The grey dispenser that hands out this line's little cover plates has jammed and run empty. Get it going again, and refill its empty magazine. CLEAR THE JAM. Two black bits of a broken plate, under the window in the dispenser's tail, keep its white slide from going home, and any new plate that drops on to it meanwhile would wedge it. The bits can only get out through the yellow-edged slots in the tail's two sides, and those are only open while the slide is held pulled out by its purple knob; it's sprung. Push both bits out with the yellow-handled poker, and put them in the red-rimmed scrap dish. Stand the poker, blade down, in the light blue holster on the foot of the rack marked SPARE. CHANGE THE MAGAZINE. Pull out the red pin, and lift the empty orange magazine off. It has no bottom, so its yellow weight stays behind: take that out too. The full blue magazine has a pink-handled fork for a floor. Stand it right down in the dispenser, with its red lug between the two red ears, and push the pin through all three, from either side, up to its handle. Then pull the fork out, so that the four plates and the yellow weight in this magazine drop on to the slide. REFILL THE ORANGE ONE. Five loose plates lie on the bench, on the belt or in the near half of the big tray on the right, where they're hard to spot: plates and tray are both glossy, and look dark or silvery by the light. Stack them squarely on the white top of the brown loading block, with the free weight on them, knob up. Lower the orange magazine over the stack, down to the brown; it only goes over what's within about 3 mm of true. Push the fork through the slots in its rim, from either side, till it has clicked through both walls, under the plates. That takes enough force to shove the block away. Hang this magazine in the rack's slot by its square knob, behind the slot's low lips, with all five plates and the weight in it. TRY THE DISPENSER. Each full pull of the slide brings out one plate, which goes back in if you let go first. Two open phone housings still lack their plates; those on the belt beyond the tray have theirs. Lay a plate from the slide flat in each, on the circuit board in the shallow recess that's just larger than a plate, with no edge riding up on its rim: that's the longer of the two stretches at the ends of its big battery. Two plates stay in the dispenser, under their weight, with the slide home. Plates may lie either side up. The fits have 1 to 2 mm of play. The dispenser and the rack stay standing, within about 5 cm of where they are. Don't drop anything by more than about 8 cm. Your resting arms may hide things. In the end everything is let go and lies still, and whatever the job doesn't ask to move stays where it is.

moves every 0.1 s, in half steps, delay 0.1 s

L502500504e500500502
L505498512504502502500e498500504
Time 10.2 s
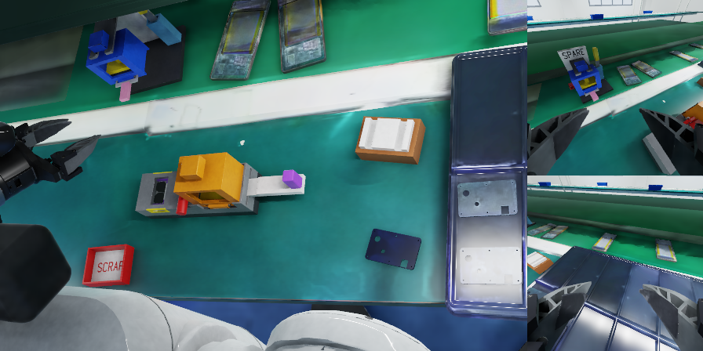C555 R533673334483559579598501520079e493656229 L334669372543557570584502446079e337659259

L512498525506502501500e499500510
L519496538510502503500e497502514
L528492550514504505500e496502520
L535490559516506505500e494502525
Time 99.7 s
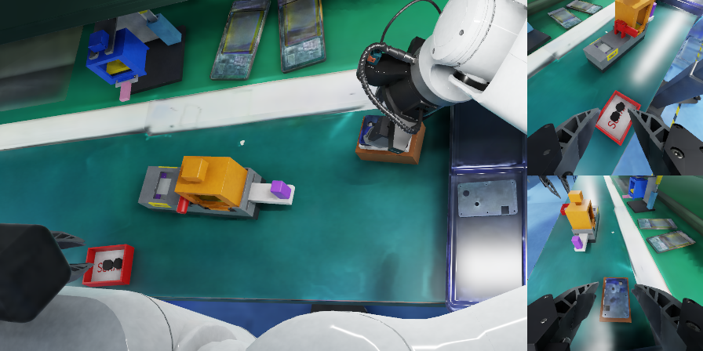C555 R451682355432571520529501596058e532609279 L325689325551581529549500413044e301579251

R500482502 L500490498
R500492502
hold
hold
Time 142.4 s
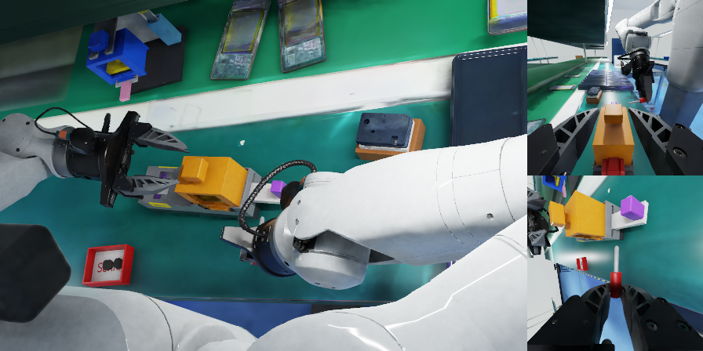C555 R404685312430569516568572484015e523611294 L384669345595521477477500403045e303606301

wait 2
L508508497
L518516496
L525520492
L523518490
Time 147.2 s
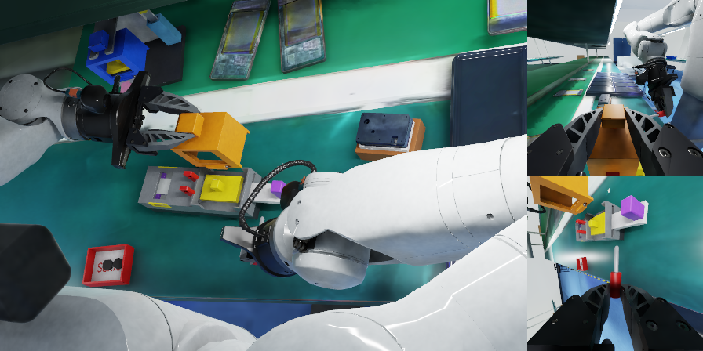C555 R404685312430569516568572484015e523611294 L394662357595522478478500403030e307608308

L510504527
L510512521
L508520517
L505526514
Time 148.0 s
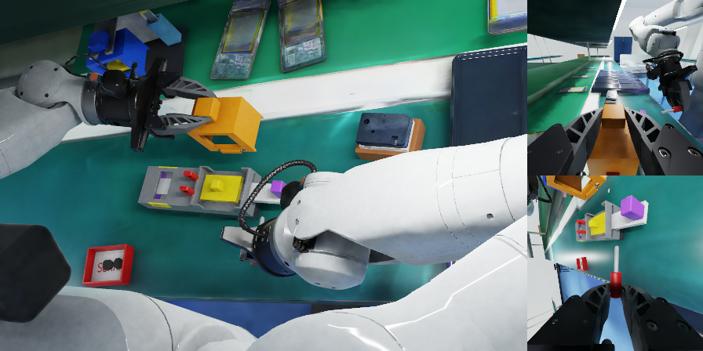C555 R404685312430569516568572484015e523611294 L397668364595522479478500402030e312612314

L502534496
L500534496
L500534496
L500534496
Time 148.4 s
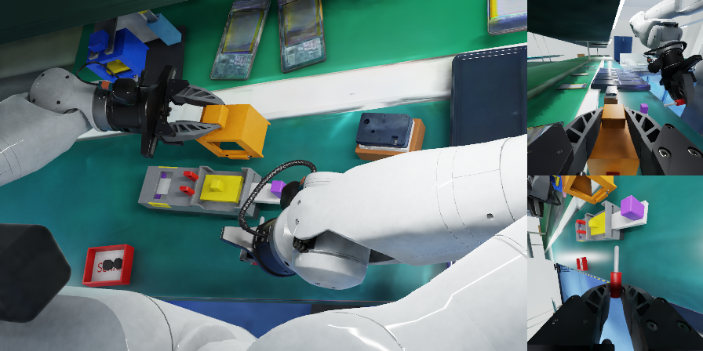C555 R404685312430569516568572484015e523611294 L397674364595522479478500402030e314615316

L500534496
L500534496
L500534496
L499524494
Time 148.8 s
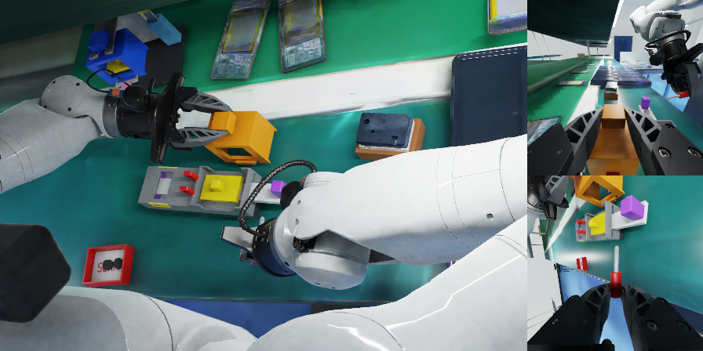C555 R404685312430569516568572484015e523611294 L397680364595522479478500402030e317617317

L499514494
L500506496e503494506
L502504496500502500516e503494506
L500504498500502502516
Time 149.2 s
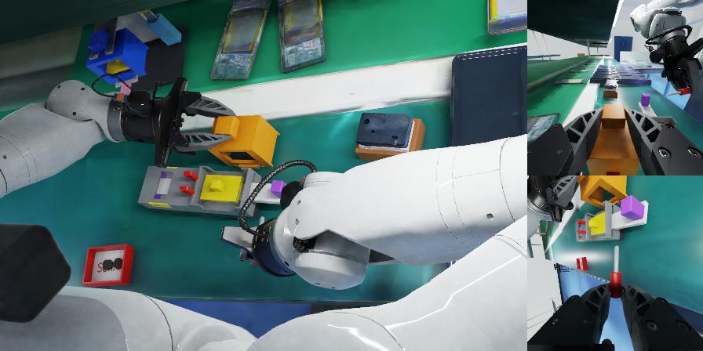C555 R404685312430569516568572484015e523611294 L397682364595522478478499402030e318618318

L500502498500500502514
L500502498
hold
hold
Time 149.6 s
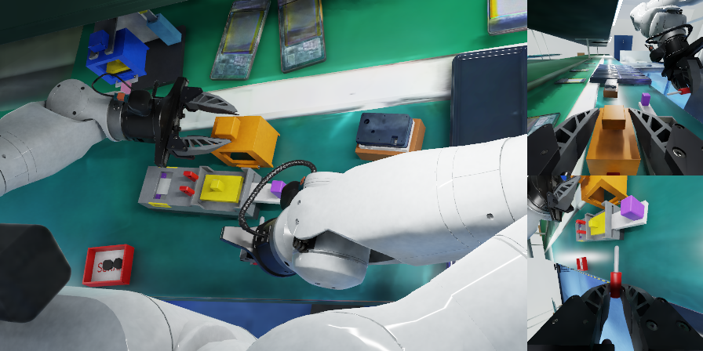C555 R404685312430569516568572484015e523611294 L397682364595523478478499402045e317617318

hold
L498490498
L494478501
L492472503
L492470503
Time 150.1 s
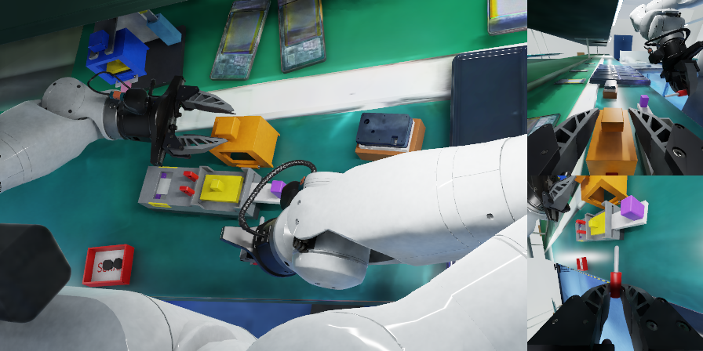C555 R404685312430569516568572484015e523611294 L396679364595523478478499402045e316616317

L494468503500502500489
L492468503500500500489
L492468505502500498493
L492472505
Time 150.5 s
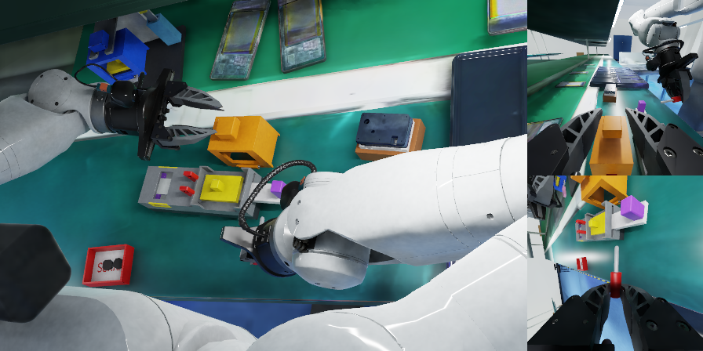C555 R404685312430569516568572484015e523611294 L395674364595523478477498403035e314614316

L498484504
L500494502
hold
hold
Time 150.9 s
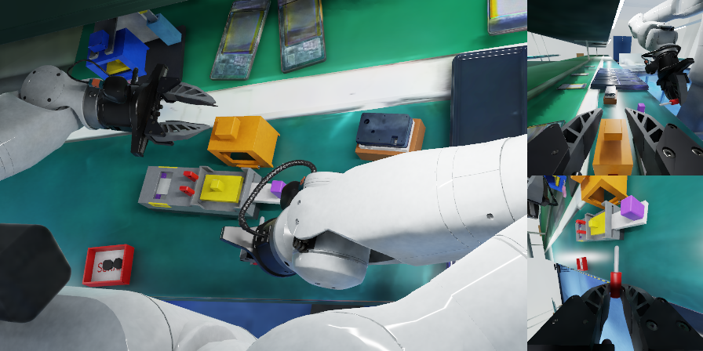C555 R404685312430569516568572484015e523611294 L394671364595523477477499403034e313612315

L501500494498500502500e495498494
L504504480497502506500e489498485
L506508459493504515500e480496474
L507512443492506523500e473492464
L505512437496506528500e468488457
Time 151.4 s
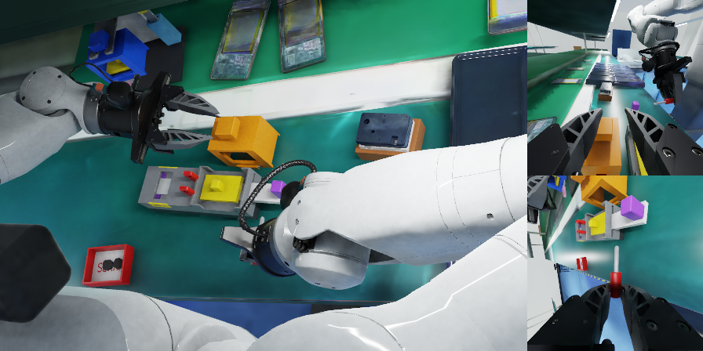C555 R404685312430569516568572484015e523611294 L395673359592530475476494403034e310612312

L499514438503506534500e468486451
L489516445511504539500e467480449
L482514455518504541500e470476450
L477510468522502540500e476474456
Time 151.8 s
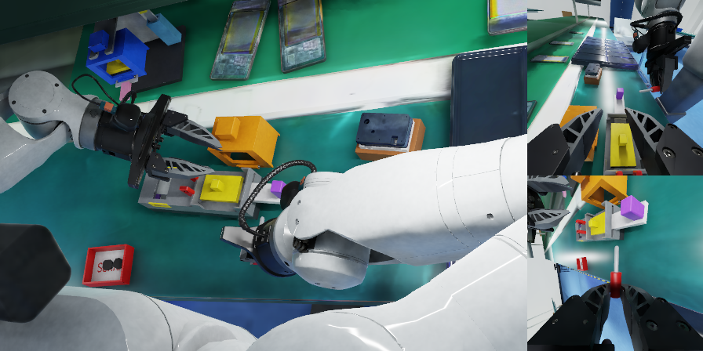C555 R404685312430569516568572484015e523611294 L392678348579555474475491404034e304608303

L477506484523500536500e481476462
L479500492520500526500e485480471
L488498495513500515500e492488481
L494500497505500508500e497494492
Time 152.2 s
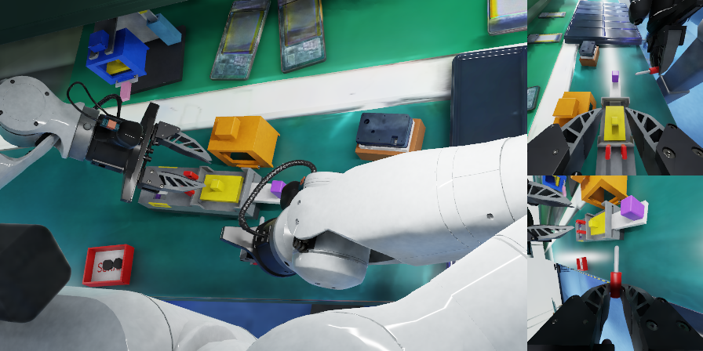C555 R404685312430569516568572484015e523611294 L388679345564575484477499403034e301604296

hold
hold
hold
hold
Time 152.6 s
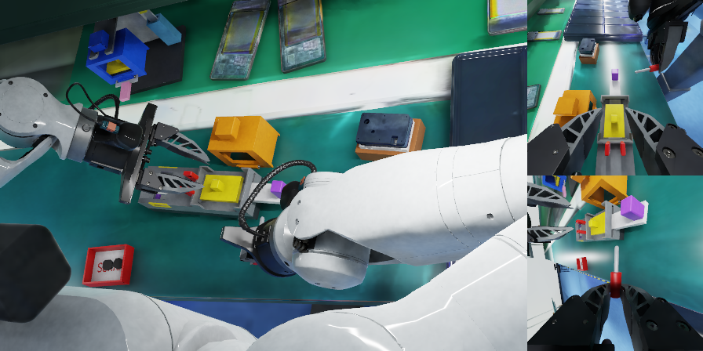C555 R404685312430569516568572484015e523611294 L387679345562577485477500403034e300603295

L500512498
L500524500502500504500
L500532500
L500532498500500504500
L498532498
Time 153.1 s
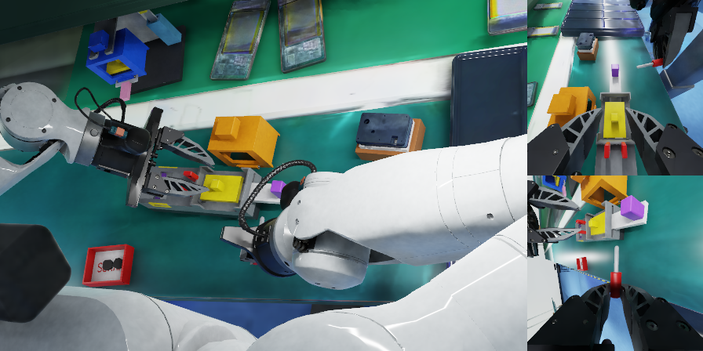C555 R404685312430569516568572484015e523611294 L387683345561578486477501403034e301605296

L500532500500500504500
L500532500
L500530498498500502500
L498524498
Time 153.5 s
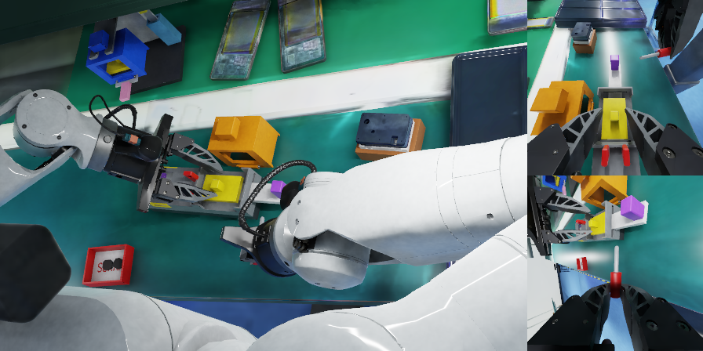C555 R404685312430569516568572484015e523611294 L387689345559580486476501403034e301607297

L500518500
L500510500500500500495
L500506500
L500502500500500500467
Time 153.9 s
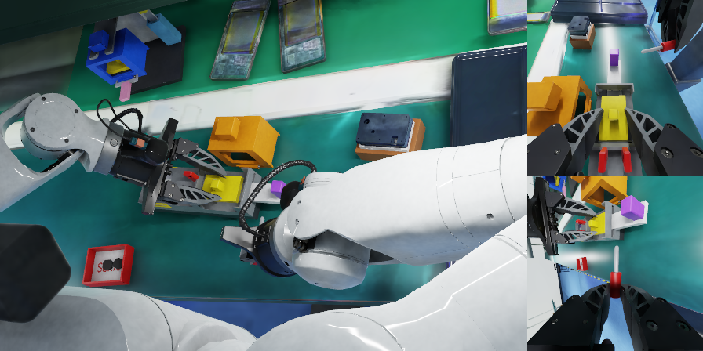C555 R404685312430569516568572484015e523611294 L387692345558580486476500403031e302608298

L500502500500500500470
L500502500500500500484
L500502500500498500486
L500502500500498500486
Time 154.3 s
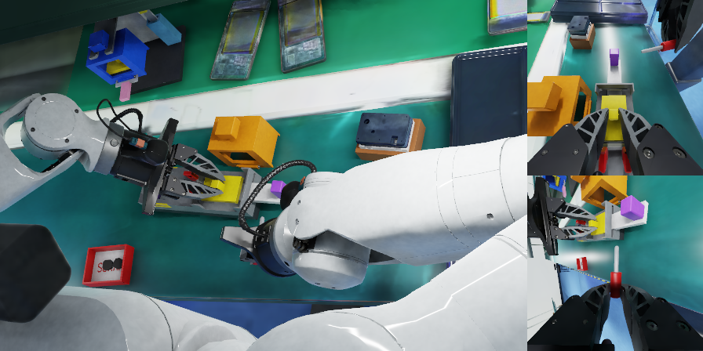C555 R404685312430569516568572484015e523611294 L387692345558580486476500403014e302608298

L498502500500500500486
L498490498
L498478498
L500468502
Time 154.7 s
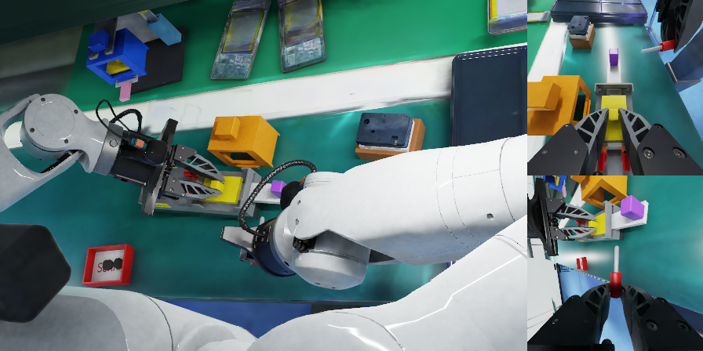C555 R404685312430569516568572484015e523611294 L387692344558580486477500403014e302607298

L503464506
L503464506
L502464504
L502464504
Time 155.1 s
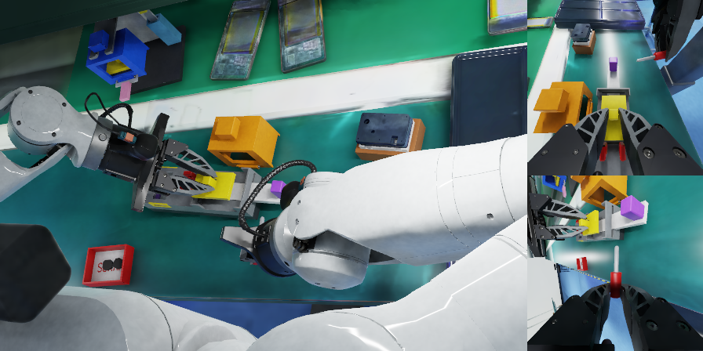C555 R404685312430569516568572484015e523611294 L386686344558580486477499403014e301605297

L502464504
L503472506
L503478506
L502486504
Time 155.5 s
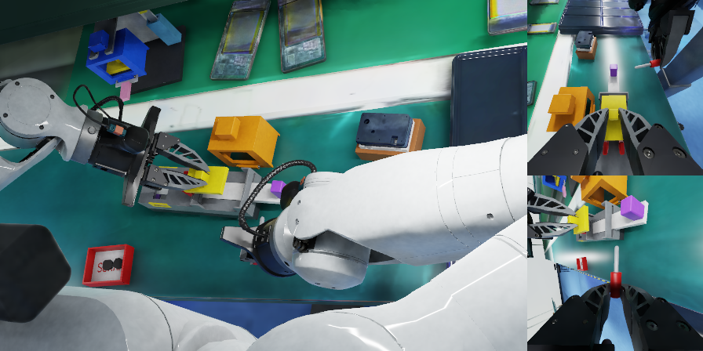C555 R404685312430569516568572484015e523611294 L387681345558580486477500403014e300604296

L502492504
L502494502
L502494502
L500494502
L500494504
L502496502
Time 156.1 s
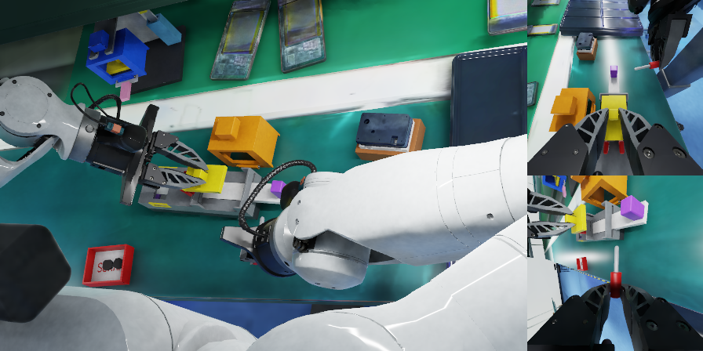C555 R404685312430569516568572484015e523611294 L387680345558580486477500403014e300603296

hold
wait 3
L523500506e507510515
L573500514e522526548
L610500514500504498490e539534575
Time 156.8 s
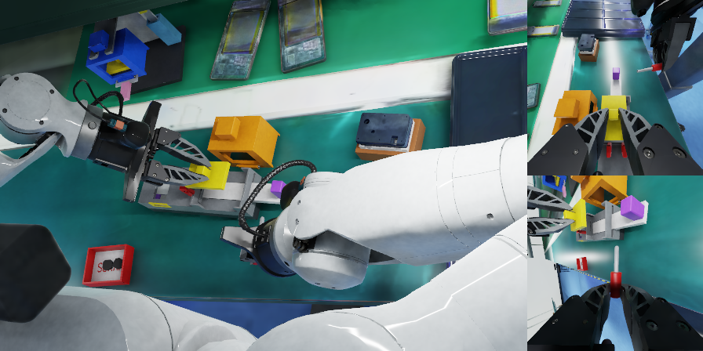C555 R404685312430569516568572484015e523611294 L391679346558580487477500403014e301605298

L593498508e538524565
L541500504e519510530
L506502501
hold
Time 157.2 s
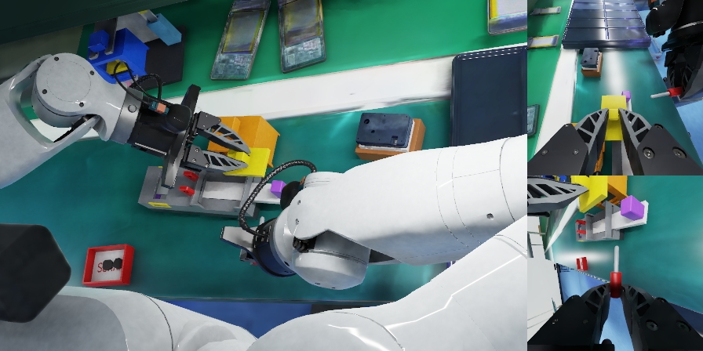C555 R404685312430569516568572484015e523611294 L405679347559579486475501403014e307609308

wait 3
L508504503e507504509
L535510513e523516530
L573514526500502498490e547532556
L605516533e571540574
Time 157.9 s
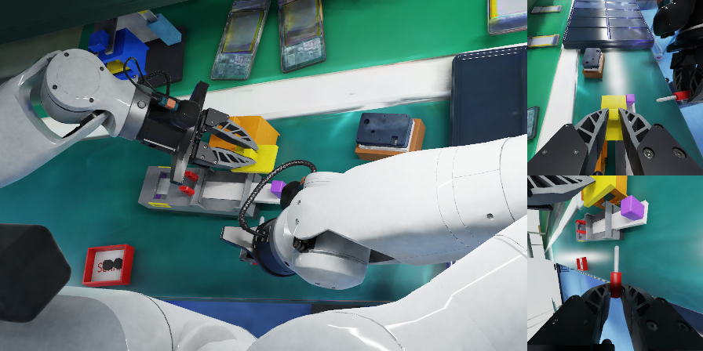C555 R404685312430569516568572484015e523611294 L410680349559579485475500403014e311611312

L627518533500504498490e592542582
L641514524e606538581
L640512514500504500490e611532571
L629508503500506502490e607524555
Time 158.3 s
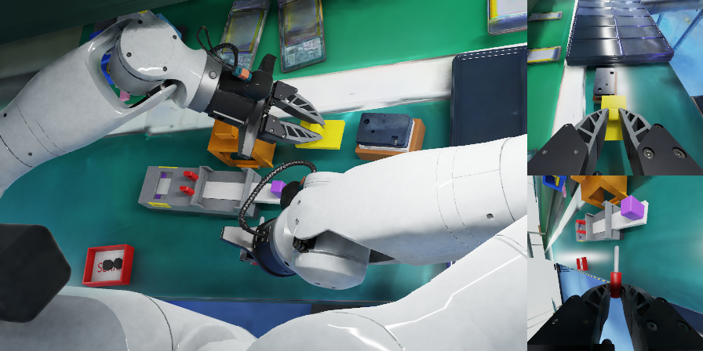C555 R404685312430569516568572484015e523611294 L439684355559579483473500404014e330619327

L602504497e588516540
L564502498e554506521
L524500500e523502508
L504500502
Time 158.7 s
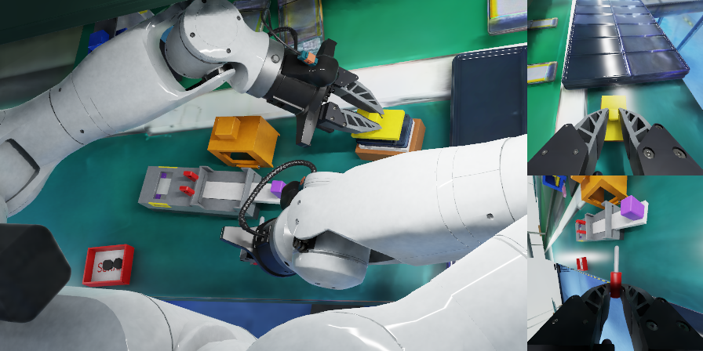C555 R404685312430569516568572484015e523611294 L453684354558579482471500404014e343622334

hold
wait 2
L500512500
L500524500496500498490
L500520498
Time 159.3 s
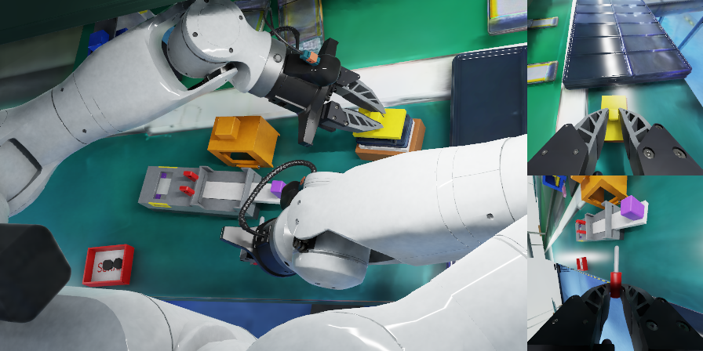C555 R404685312430569516568572484015e523611294 L453686355558579483471500404014e343622334

L498510498
L502502496
L502502496
L502502496500502500514
L502502498500502500514
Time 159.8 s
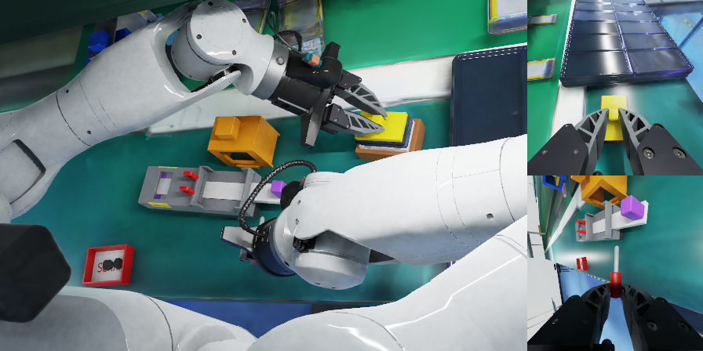C555 R404685312430569516568572484015e523611294 L453688355559579481471499404014e344623334

L500502500500500500512
hold
hold
hold
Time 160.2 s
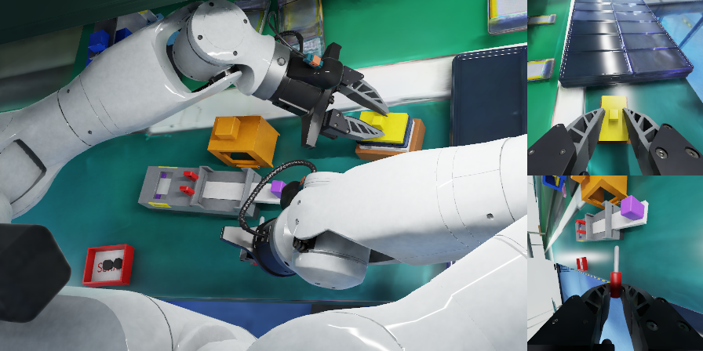C555 R404685312430569516568572484015e523611294 L453688355559579481471499404027e344623334

hold
L500488498
L500476498
L502466502
L500476504
L500476502
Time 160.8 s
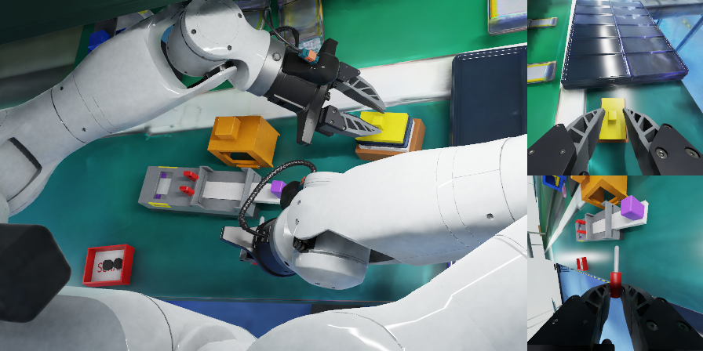C555 R404685312430569516568572484015e523611294 L453684354559579481471499404027e343622334

L500472500
L502466502
L502474502
L500474502502500500519
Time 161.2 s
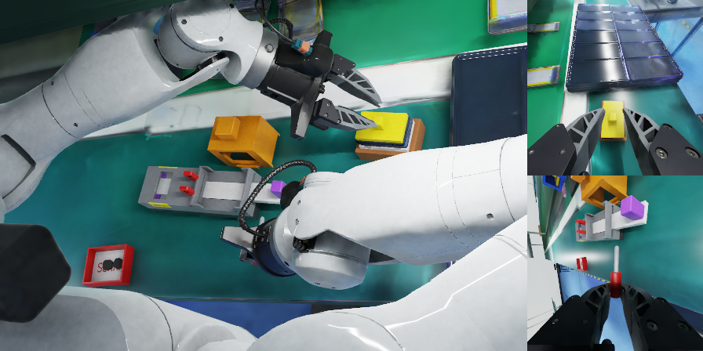C555 R404685312430569516568572484015e523611294 L453679354559579481471499404027e343620335

L500472500500500500519
L502470502500500500510
L502482502
L502492502
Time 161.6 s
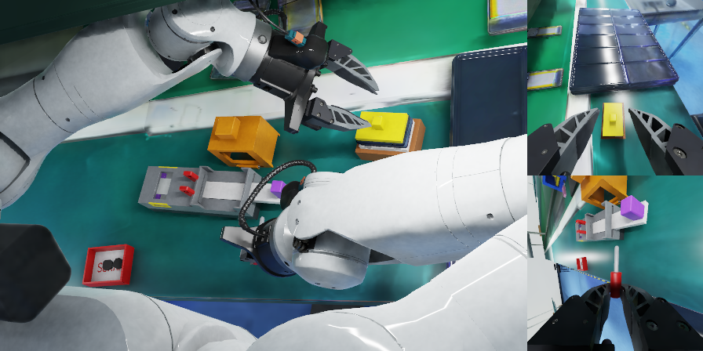C555 R404685312430569516568572484015e523611294 L453675354558579481471499404045e342618335

hold
hold
L500498504500500498500e496502498
L499500512501496492500e487506493
L496504524503488486500e475510486
